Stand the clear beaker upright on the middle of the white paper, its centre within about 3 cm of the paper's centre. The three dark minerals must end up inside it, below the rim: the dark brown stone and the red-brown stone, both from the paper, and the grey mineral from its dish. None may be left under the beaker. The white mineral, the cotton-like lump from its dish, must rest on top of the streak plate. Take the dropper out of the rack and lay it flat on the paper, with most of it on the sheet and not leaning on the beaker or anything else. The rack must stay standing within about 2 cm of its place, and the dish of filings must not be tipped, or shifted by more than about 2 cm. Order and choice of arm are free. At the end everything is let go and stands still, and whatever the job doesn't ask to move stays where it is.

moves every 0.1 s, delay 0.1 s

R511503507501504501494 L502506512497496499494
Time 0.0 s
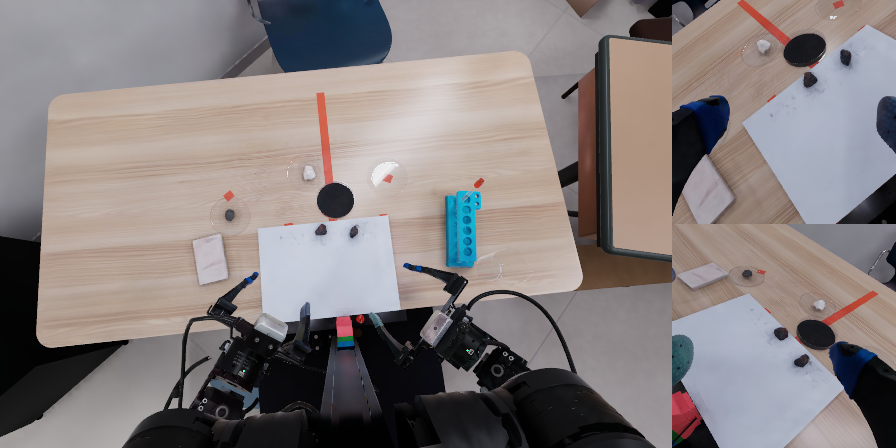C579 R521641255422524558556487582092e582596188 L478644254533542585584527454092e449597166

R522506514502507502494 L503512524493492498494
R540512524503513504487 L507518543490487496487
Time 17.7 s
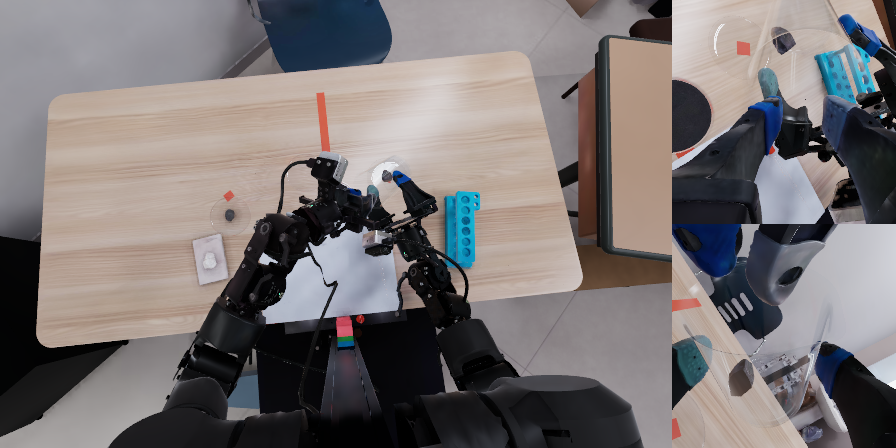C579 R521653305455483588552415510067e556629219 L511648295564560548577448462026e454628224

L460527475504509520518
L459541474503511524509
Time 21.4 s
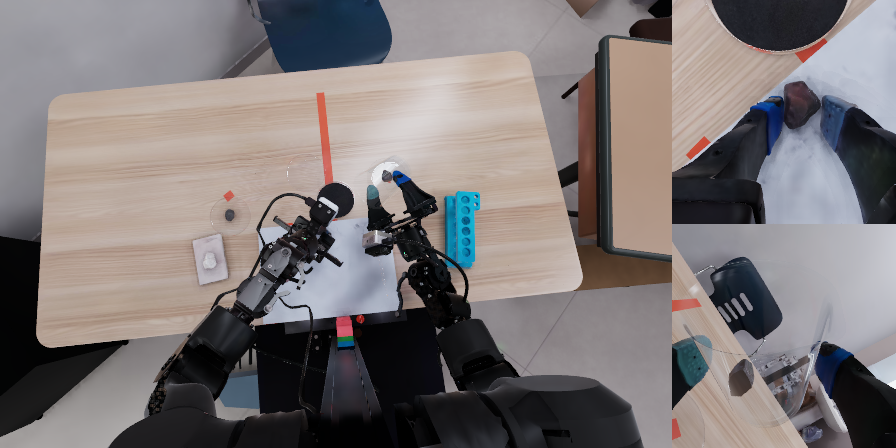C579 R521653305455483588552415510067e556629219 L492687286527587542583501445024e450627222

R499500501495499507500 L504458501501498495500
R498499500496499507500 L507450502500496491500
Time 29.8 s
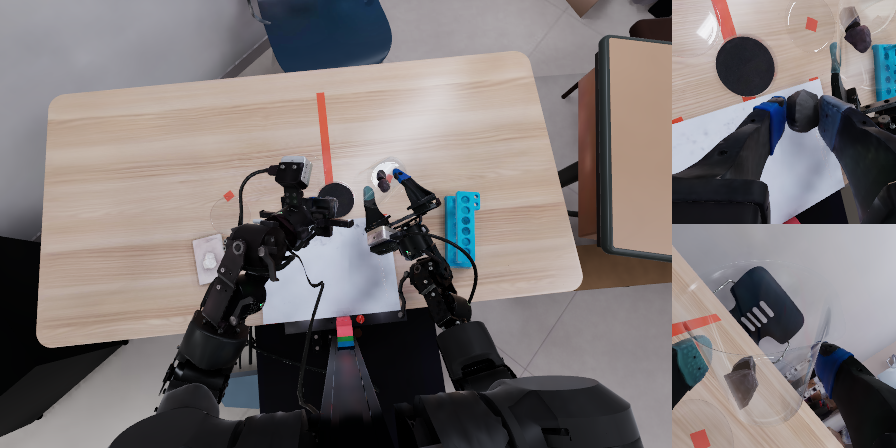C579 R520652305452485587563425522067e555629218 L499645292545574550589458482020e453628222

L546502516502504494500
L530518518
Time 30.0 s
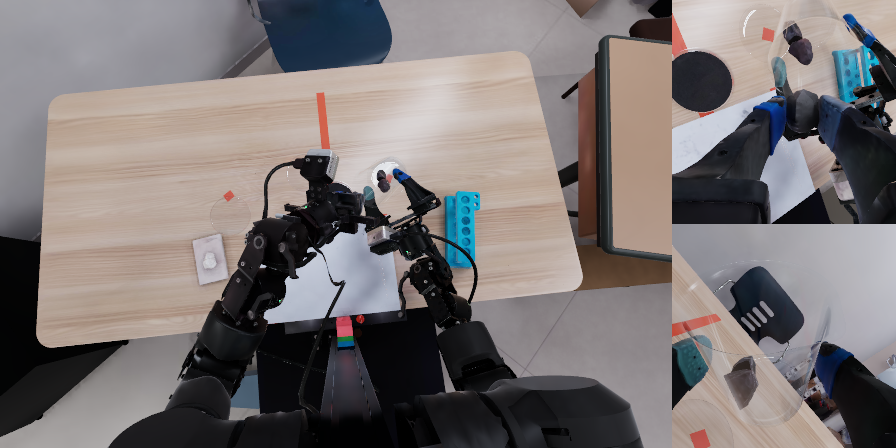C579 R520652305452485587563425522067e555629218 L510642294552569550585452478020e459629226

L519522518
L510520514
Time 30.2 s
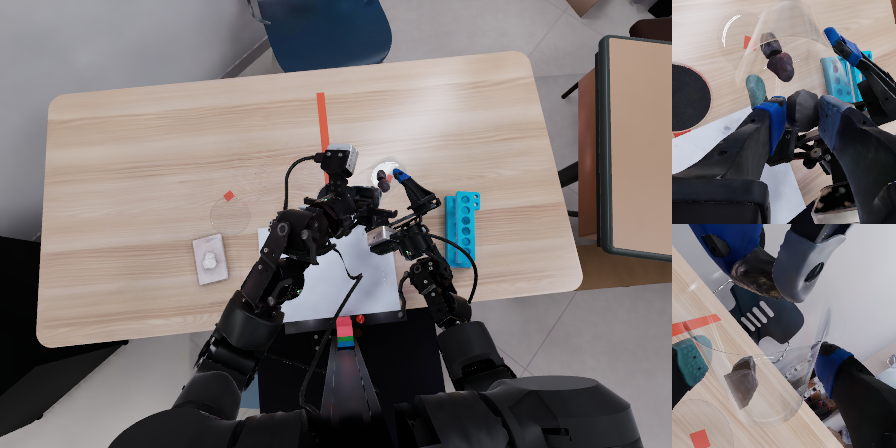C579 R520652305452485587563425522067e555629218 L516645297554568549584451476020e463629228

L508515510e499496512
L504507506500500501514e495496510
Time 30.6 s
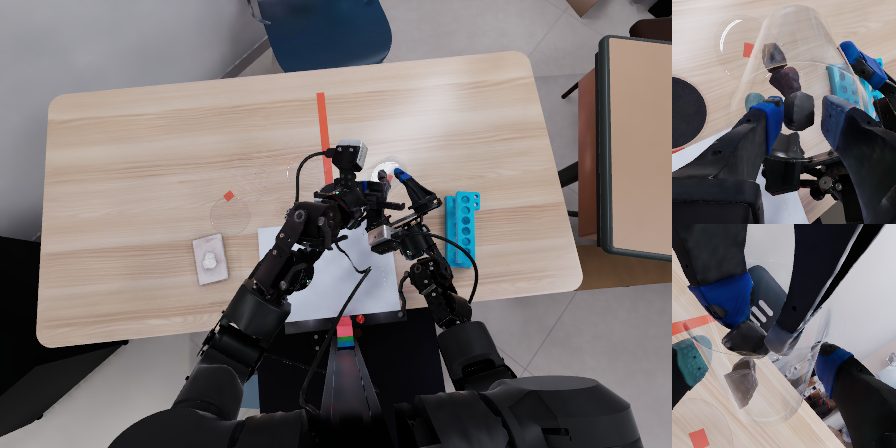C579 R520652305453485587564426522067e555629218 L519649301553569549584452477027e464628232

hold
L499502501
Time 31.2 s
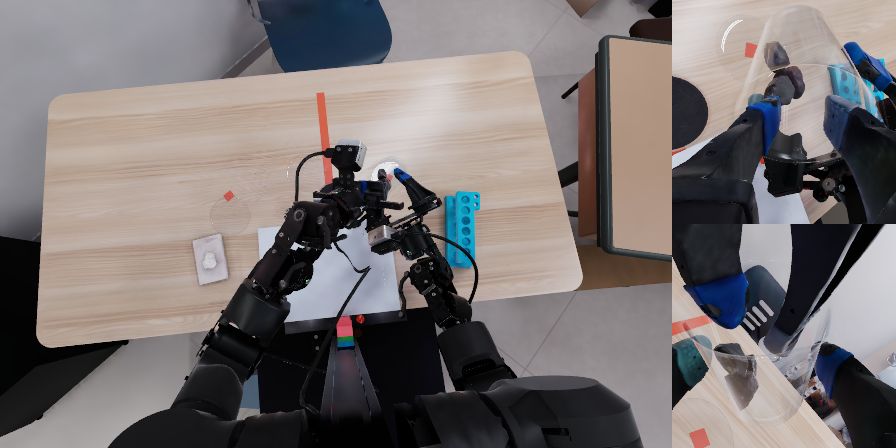C579 R520652305453486587563426522067e555629218 L519650301553569549584452477027e463628232

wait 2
R497501496496496501500 L493492494
R494503493492492502500 L487484487
R491504487486486503500 L474477482502500502500
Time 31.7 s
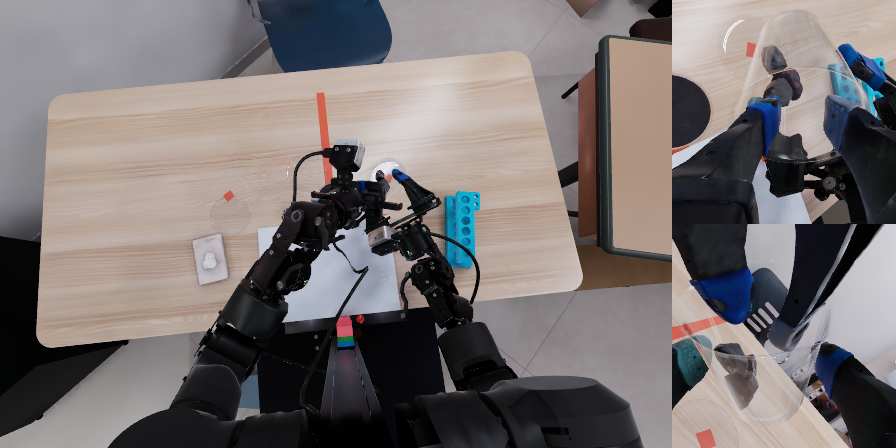C579 R519653304449488585563427528067e556629217 L517648300553569549585452476027e462628231

R488505483481481504500 L465477478502499504500
R487504480480479505500 L450490485506498510540
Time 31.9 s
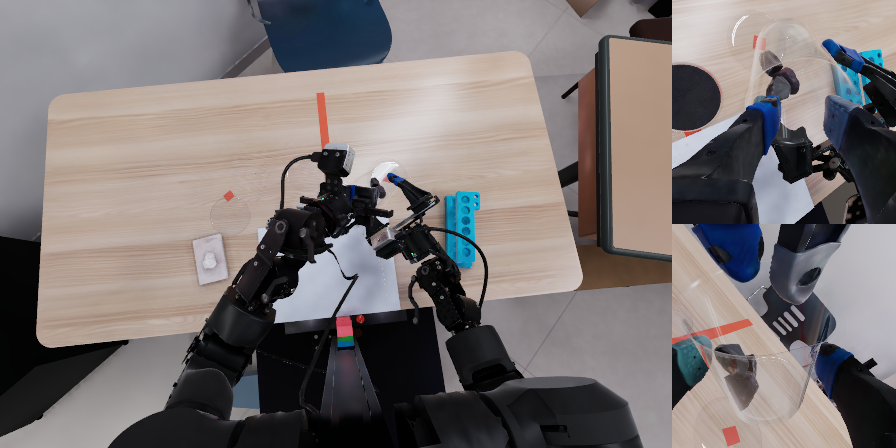C579 R517654301439497579560433544067e560628216 L512644296551570550586454476027e457627228

R487504480480479505500 L442503491509498515540
R485505479479478505500 L435513494510497518540
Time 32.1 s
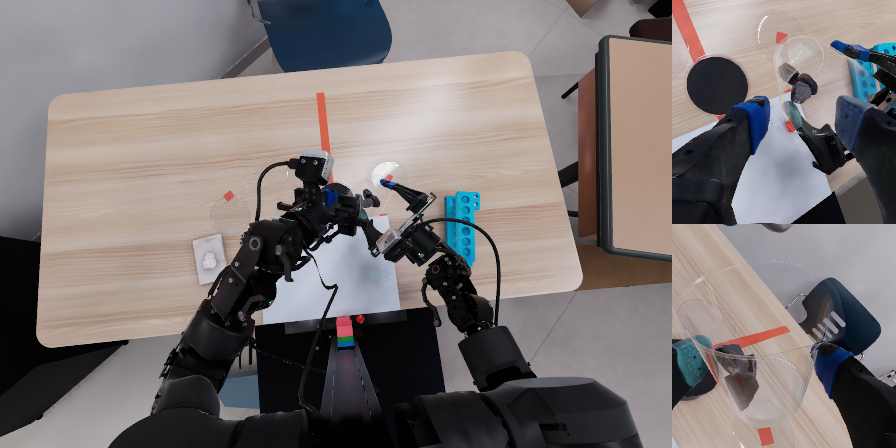C579 R514655297428506569554443562067e564626216 L501643293545571554589462475051e450626224

R485506478479478504500 L436513495511497518531
R482504476480479505500 L439514494509497517519
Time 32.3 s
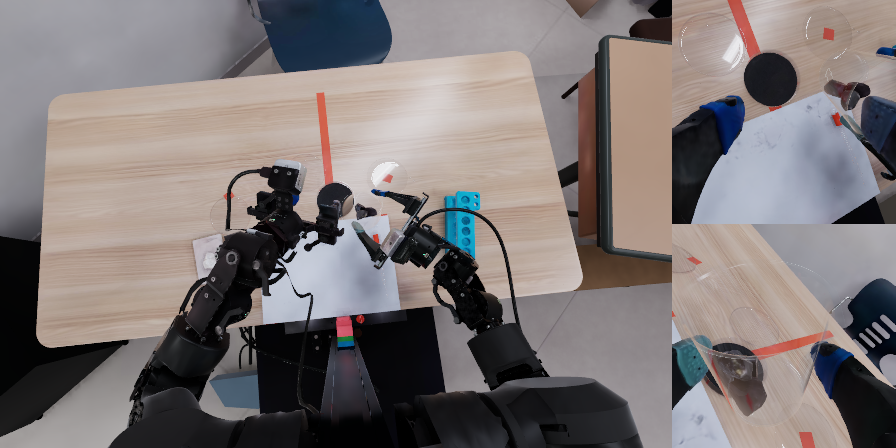C579 R511657291417514554544457579067e567625218 L488645292535572560594476475079e442624218

R480506473480479505500 L443513495509498516506
R474509463480478505500 L457510496507499512500
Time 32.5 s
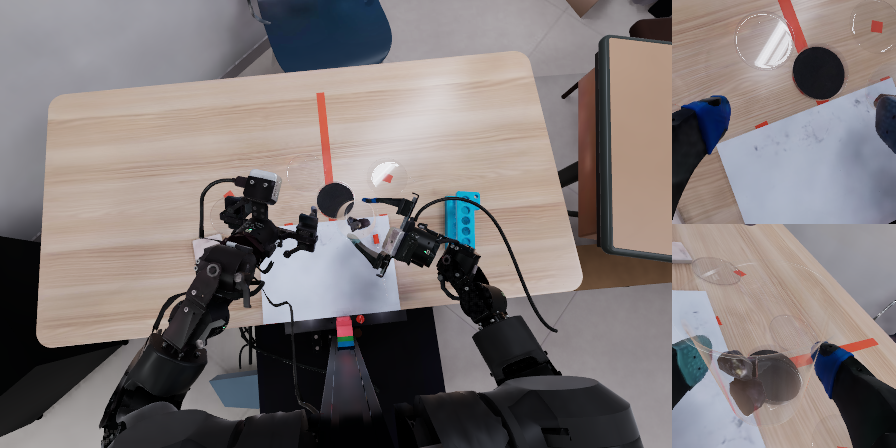C579 R507658286409518538532471590067e569625221 L476648291525571565596489476091e436621212

R470511456480478505500e504498517 L469508496504499509500
R471518458483483505500e500500516 L484505498501499505500e499498491
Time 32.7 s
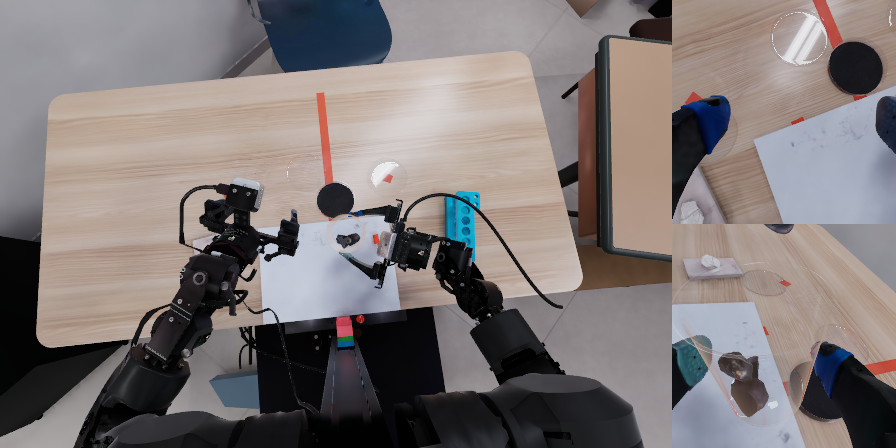C579 R502660278404518521518485597067e569625223 L468650290519570569597497476091e433618208

R476526464488488502500 L493503499e502501496
R487530480493494500500
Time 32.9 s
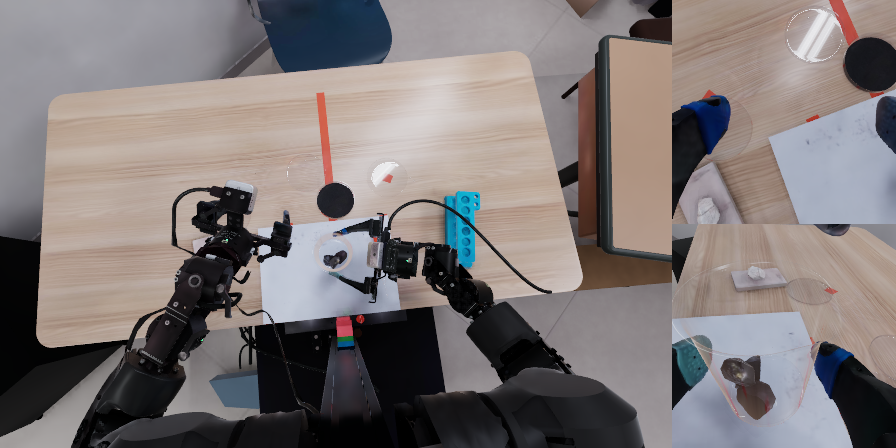C579 R496664269402518507507496600067e569625226 L465650290517570570597500476091e432617207

R494530492497498501500 L499501498
R500525502 L499501498
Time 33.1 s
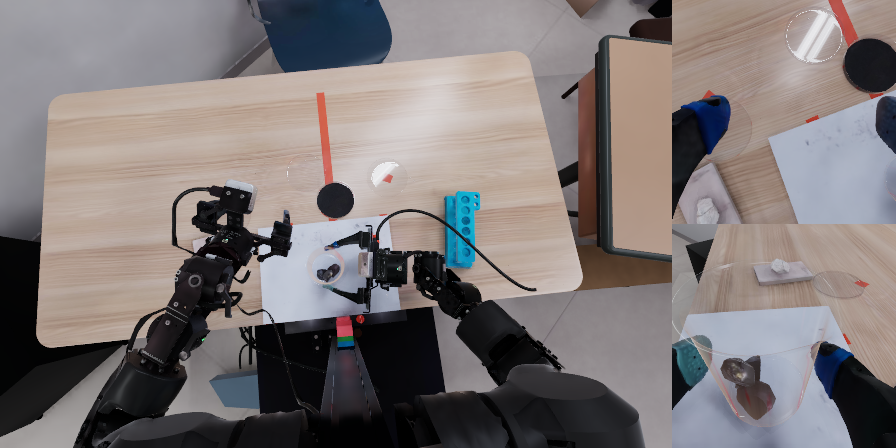C579 R494670265401517503503500600067e566626228 L465650290517570570597500476091e433617207

R500520502e492500517
R499509501e498499512
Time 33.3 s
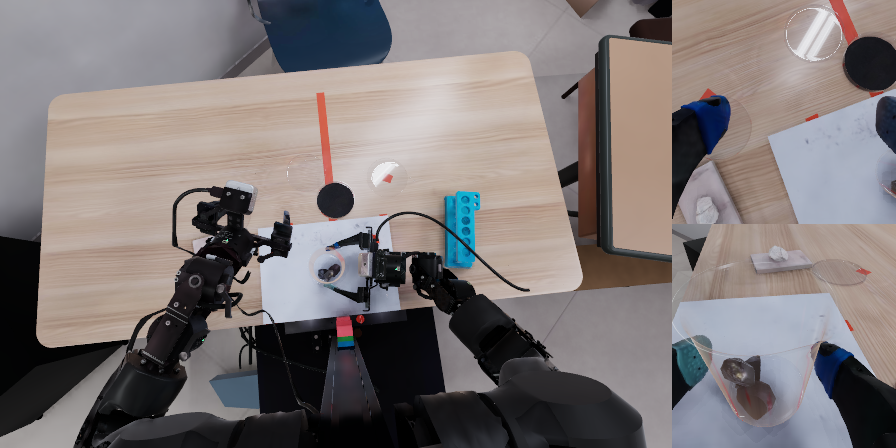C579 R494674265402517503503501600067e563627231 L465651290517570569597500476091e433617207

R500503501
hold
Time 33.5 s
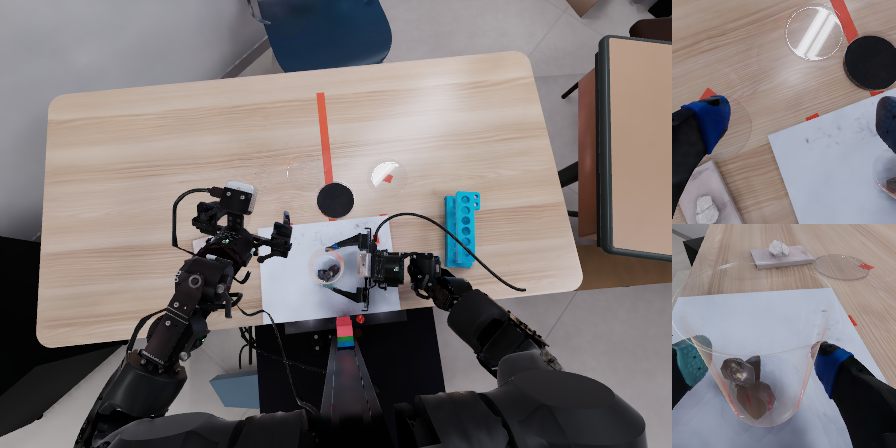C579 R494676265402517503503501600067e563626233 L465651290517570569597500476091e433617207

R500500502
R500500502
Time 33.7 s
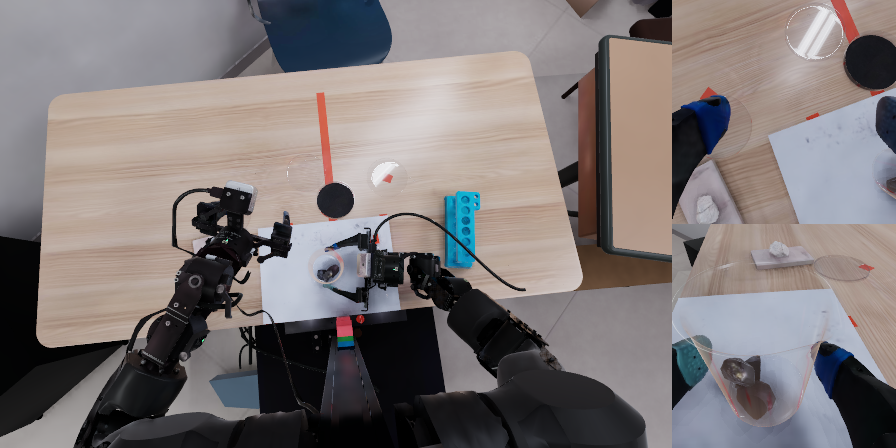C579 R494676265402517503503501600067e563626233 L465651290516570569597500476091e433617207

R501500502
hold
hold
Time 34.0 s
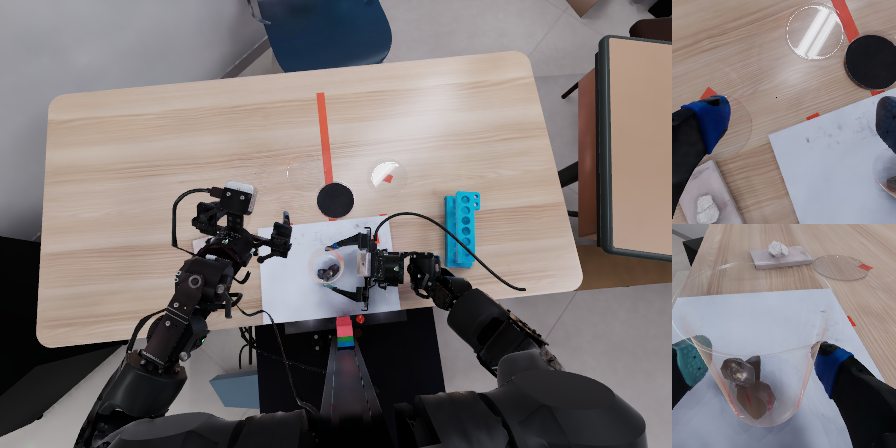C579 R494676265402517503503501600067e563626234 L465651290516570569597500477091e433617207

hold
hold
R500499500501500500525
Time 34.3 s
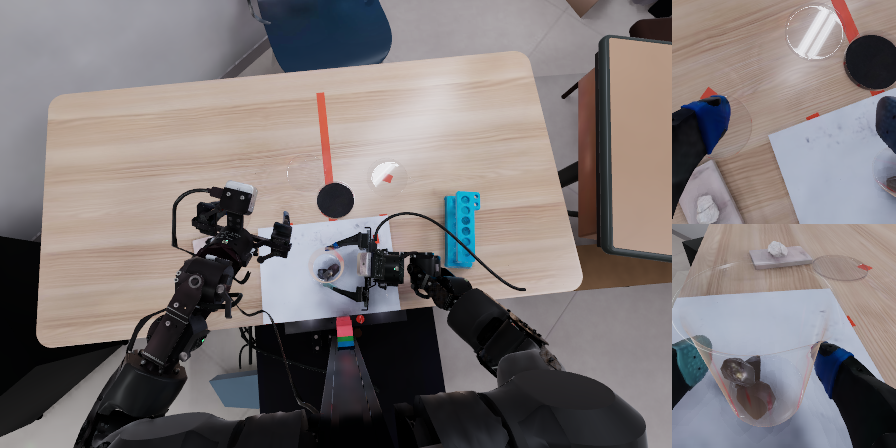C579 R494676265402517503503501600067e563626234 L465651290516570569597500476091e433617207

R500500500501500500525
R500501499500500499516
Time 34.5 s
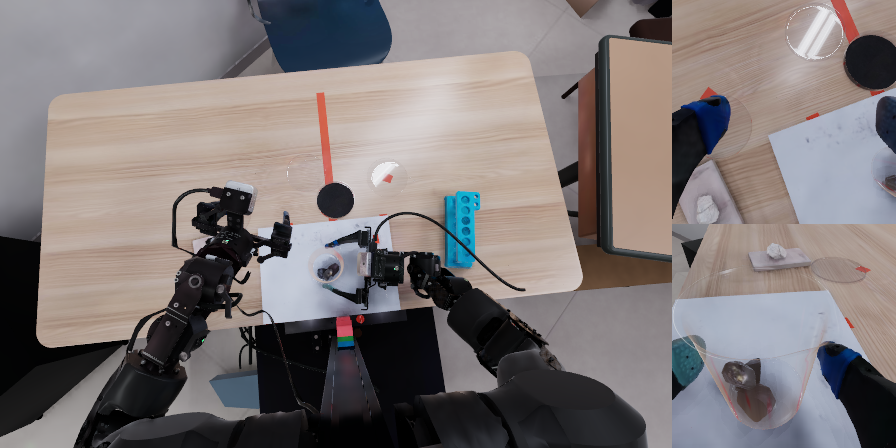C579 R494675266401516504504500600082e563626234 L465651290516570569597500476091e433617207

hold
hold
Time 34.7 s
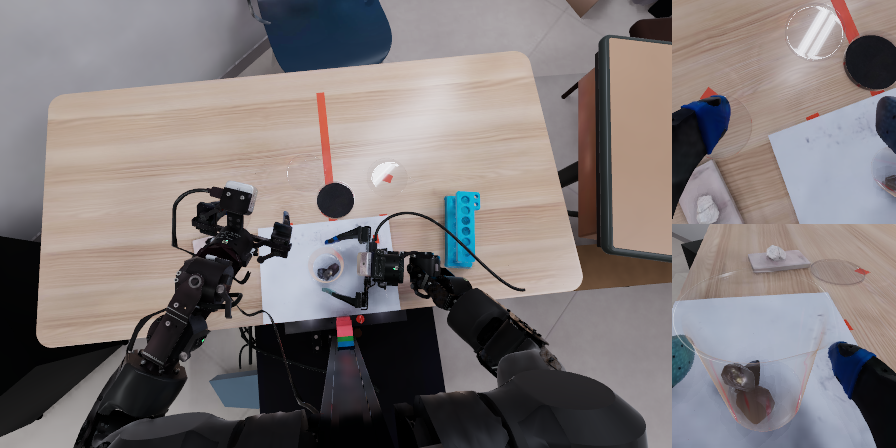C579 R493675266401516504504500600091e563626234 L465651290516570569597500476091e433617207

hold
hold
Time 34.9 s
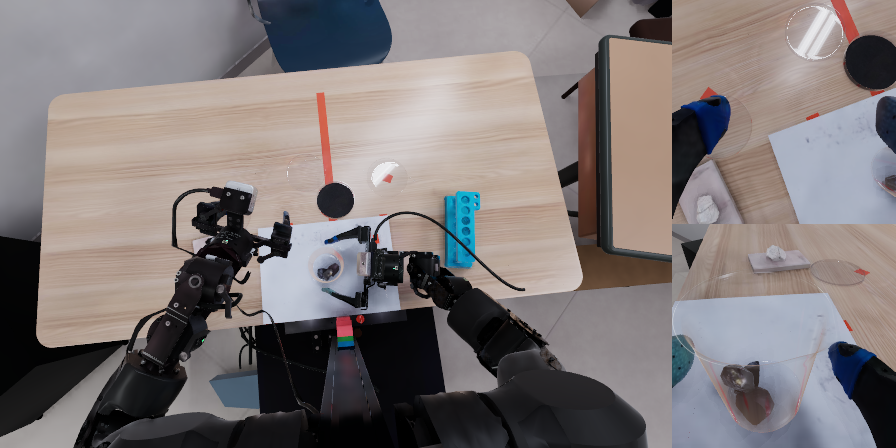C579 R493675266401516504503500600091e563626234 L465651290516570569597500476091e433617207

R504490499
R508479499
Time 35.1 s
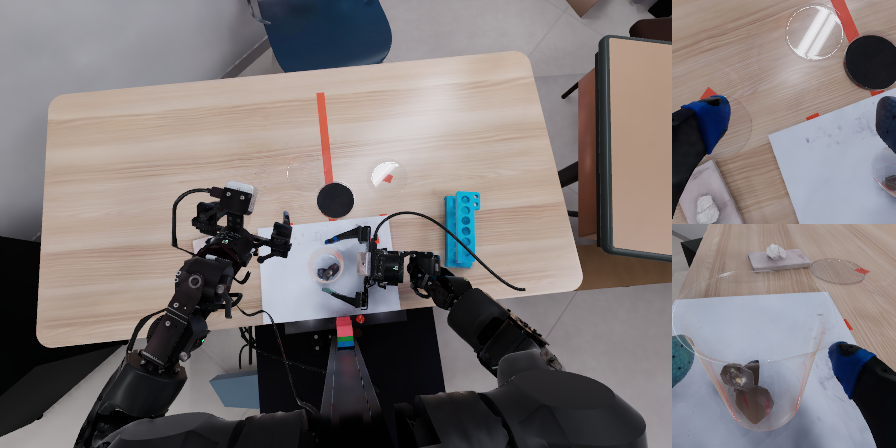C579 R494675266402517503503500600091e564626233 L465651290516570569597500477091e433617207

R513465500
R515457499
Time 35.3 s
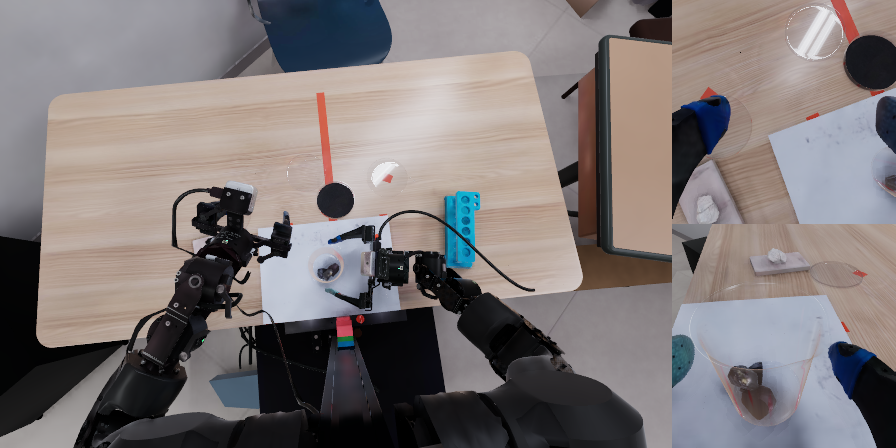C579 R496670266402518504504500600091e568625231 L465651290516570569597500477091e433617207

R520458499500506498500e541476484
R525463499499512495500e543468481
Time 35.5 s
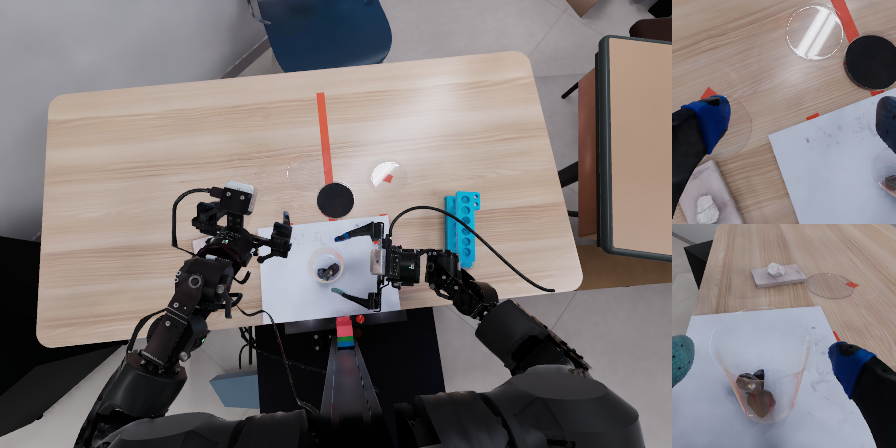C579 R500662266402518506507501600091e575621227 L465651290516570569597500477091e433617207

R528472494498516491500
R528478495498520490500
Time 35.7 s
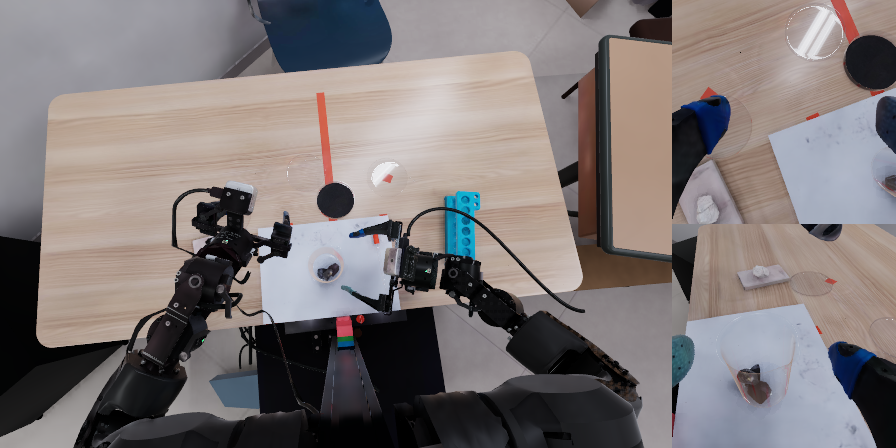C579 R506656267404524517517501598091e584615223 L465651290516570569597500477091e433617207

R521483496499516493500
R514488496499511495500
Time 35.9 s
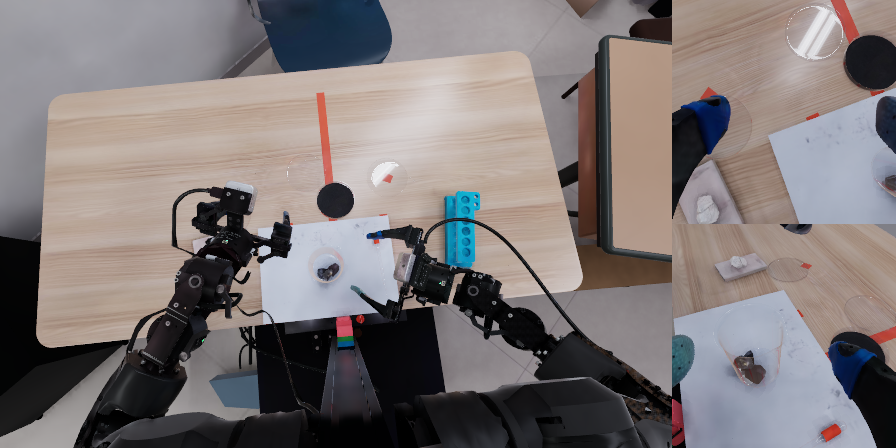C579 R511652266409530530531501595091e589608218 L465651290516570569597500477091e433617207

R506494498499505498500
R502498499
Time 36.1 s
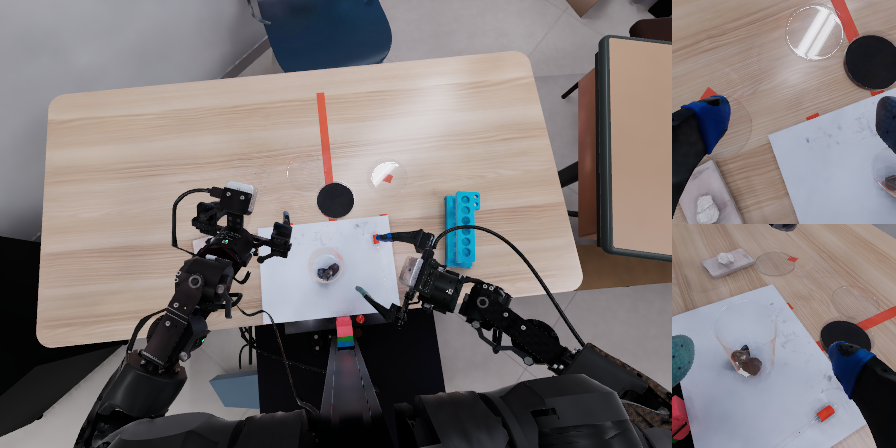C579 R514650266412533535537500593091e592605216 L465651290516570569597500477091e433617207

hold
hold
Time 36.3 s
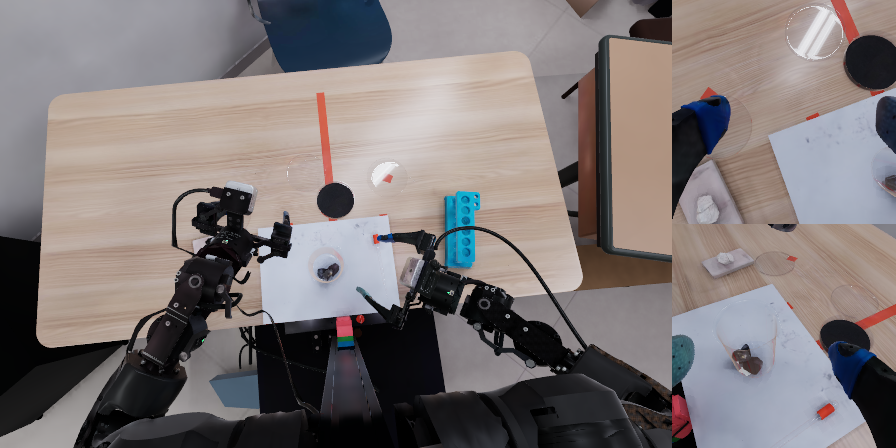C579 R514650266413533535538500593091e592604216 L465651290516570569597500477091e433617207

hold
hold
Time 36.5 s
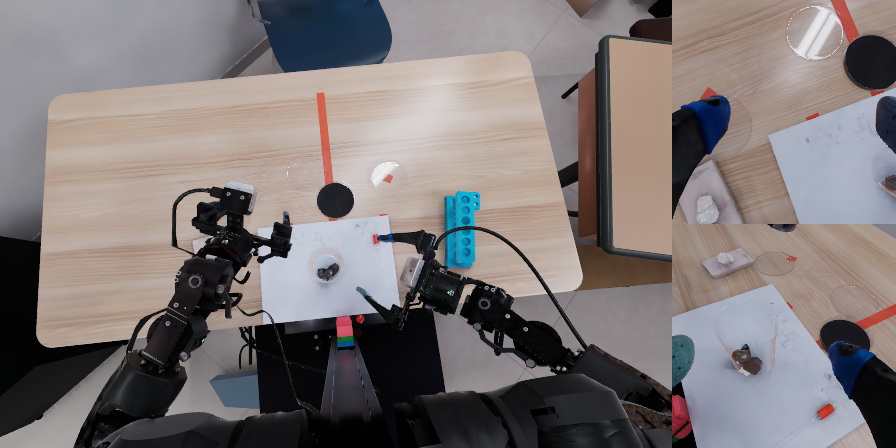C579 R514650266413533536538500593091e592604216 L465651290516570569597500477091e433617207

hold
hold
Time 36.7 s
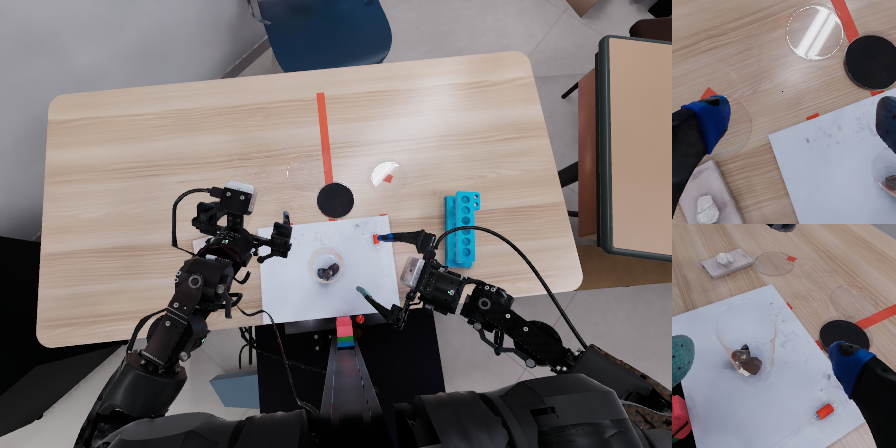C579 R514650266413533536538500593091e592604216 L465651290516570569597500477091e433617207

hold
hold
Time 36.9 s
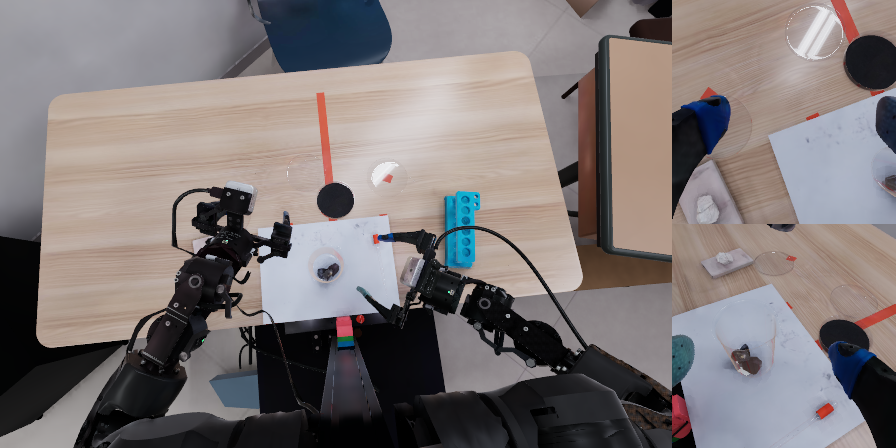C579 R514650266413533536538500593091e592604216 L465651290516570569597500477091e433617207

hold
hold
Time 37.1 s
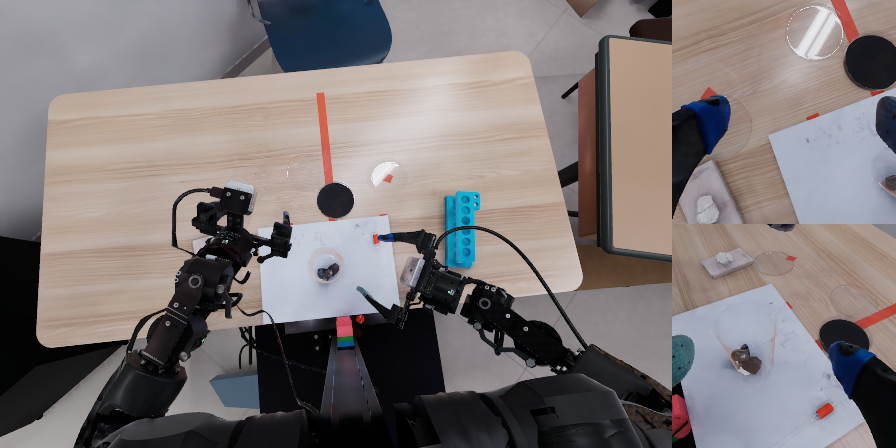C579 R514650266413533536538500593091e592604216 L465651290516570569597500477091e433617207

hold
hold
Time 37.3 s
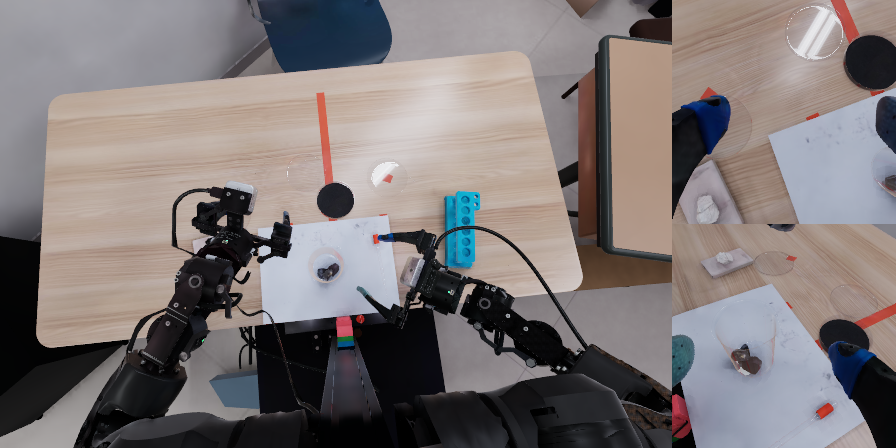C579 R514650266413533536538500593091e592604216 L465651290516570569597500477091e433617207

done
